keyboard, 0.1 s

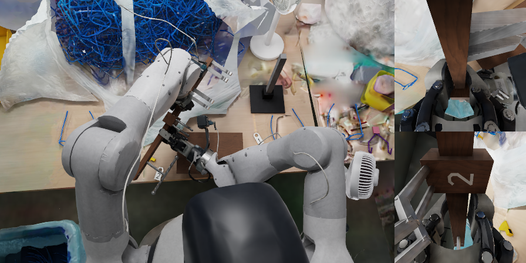R -105 976 348, -81 -3 58, 18 94 30, 31. L -49 945 423, 0 100 5, 82 3 -57, 17. Camera 1144, 0 94 34, 100 0 0

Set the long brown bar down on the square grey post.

R> x31 L> r2 w1 z28
